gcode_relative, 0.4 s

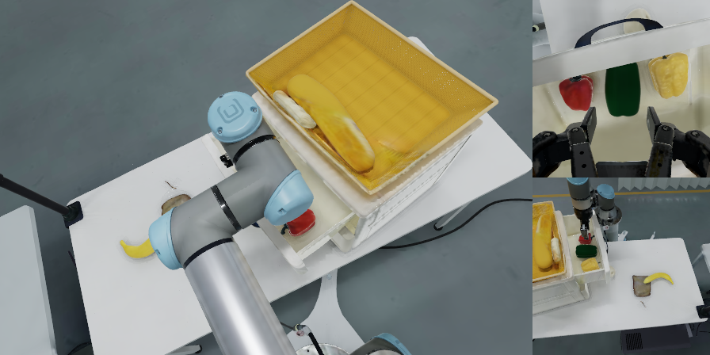R 451 124 338, 9 -2 -100, 89 44 7, 57. Camera 151 -1 1053, 39 16 -91, 7 -99 -15

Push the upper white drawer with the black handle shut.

G91 G1 X-32.7 Y22.5 Z5.3 A1.5 B-11.7 C-27.1 S37.8
